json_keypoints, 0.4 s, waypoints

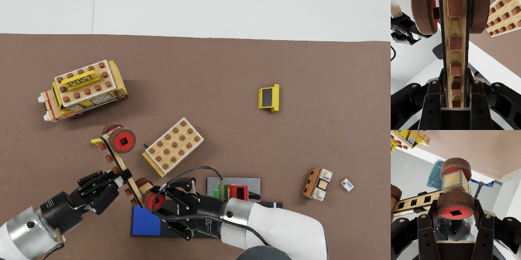R 380 86 283, 18 89 -42, -92 0 -38, 52. L 442 159 305, 57 -76 -31, 31 56 -77, 32. Camera 450 10 878, 15 -2 -99, 0 -100 2
{"right": {"points": [358.9, -21.6, 333.0, 413.1, 85.4, 296.8, 346.9, 85.7, 269.5]}, "left": {"points": [373.8, 249.8, 342.3, 450.6, 173.3, 284.6, 434.2, 144.4, 324.5]}}

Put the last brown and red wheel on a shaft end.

{"right": {"points": [360.3, -20.8, 332.1, 396.2, 86.2, 288.2, 366.6, 86.3, 275.9]}, "left": {"points": [373.5, 250.2, 341.7, 445.0, 164.7, 295.9, 438.5, 153.3, 311.6]}}
